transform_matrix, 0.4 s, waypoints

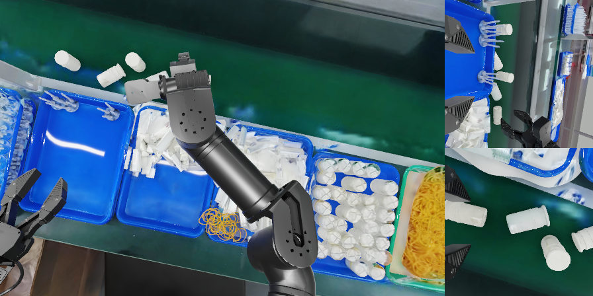R 647 -100 91, 30 5 -95, 94 12 30, 61. L 384 195 226, 82 -34 -46, -30 -94 15, 62. Camera 424 -180 920, 3 -1 -100, -1 -100 1
right matrix: -0.134 0.945 0.299 0.647 0.991 0.125 0.050 -0.100 0.010 0.303 -0.953 0.091; gripper: 0.061
left matrix: 0.489 -0.302 0.818 0.384 -0.016 -0.941 -0.338 0.195 0.872 0.152 -0.465 0.226; gripper: 0.062

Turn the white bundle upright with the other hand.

right matrix: 0.075 0.954 0.290 0.653 0.993 -0.099 0.068 -0.092 0.094 0.283 -0.955 0.089; gripper: 0.060
left matrix: 0.489 -0.302 0.818 0.384 -0.016 -0.941 -0.337 0.195 0.872 0.152 -0.465 0.226
